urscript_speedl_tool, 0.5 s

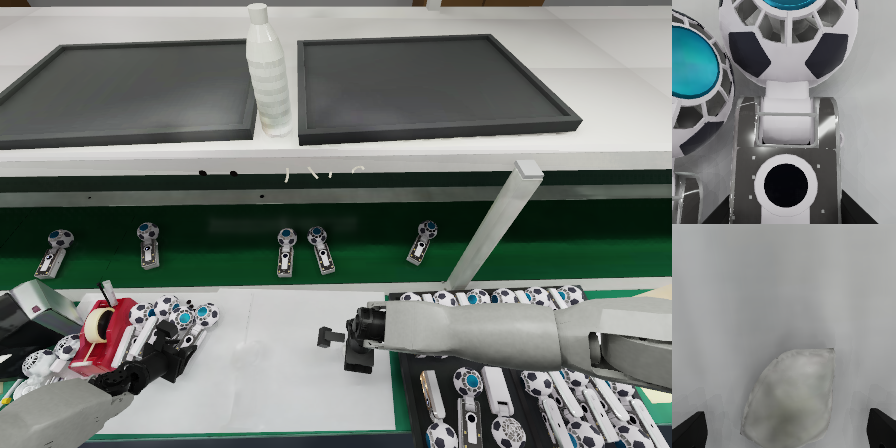R 47 835 239, -14 99 1, 10 0 100, 75. L -403 838 255, 26 71 65, 93 0 -37, 43. Base. Camera 862, 0 78 63, 100 0 0

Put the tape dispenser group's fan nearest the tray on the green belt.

speedl(in_tool([0.000, 0.000, 0.000, 0.00, 0.00, 0.00]), a=5) # right
rq_move(40) # right
speedl(in_tool([0.009, 0.002, -0.001, 0.02, -0.01, 0.00]), a=5) # left
rq_move(147) # left
set_base([0.000, 0.000, 0.000])
